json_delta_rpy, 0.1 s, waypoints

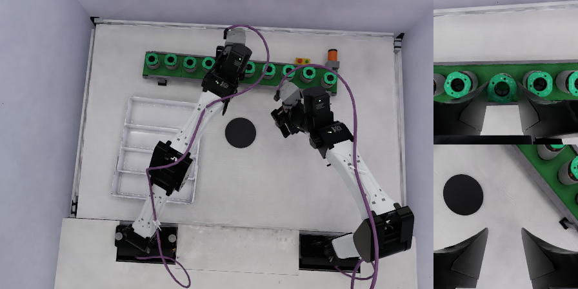R 404 -121 117, 45 45 -77, 70 -71 0, 56. L 579 54 94, 75 -5 -66, -7 -100 0, 44. Camera 159 77 1064, 15 1 -99, 5 -100 0

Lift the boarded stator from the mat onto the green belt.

{"right": {"position": {"x": -0.7, "y": 0.2, "z": -0.7}, "rotation": {"roll": 0.2, "pitch": -0.1, "yaw": -0.2}}, "left": {"position": {"x": 4.9, "y": 3.4, "z": -1.9}, "rotation": {"roll": -0.6, "pitch": -0.3, "yaw": 0.5}, "grip": 0.00}}
